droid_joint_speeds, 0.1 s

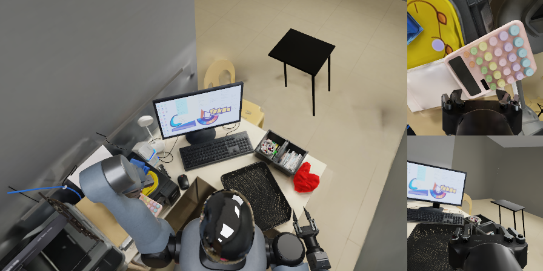R joints -157 81 74 138 37 32 -23, 203 -350 280, 97 13 -21, 17 -96 20, 44. L joints 76 74 -3 -135 -86 26 24, 182 424 211, -20 28 -94, -81 -58 0, 76. Camera -118 44 1400, 52 3 -85, 5 -100 -1

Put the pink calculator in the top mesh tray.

[0.00, 0.00, 0.00, 0.00, 0.00, 0.00, 0.00, 0.57, -0.18, 0.09, 0.07, -0.03, 0.11, -0.06, 0.22, 0.26]
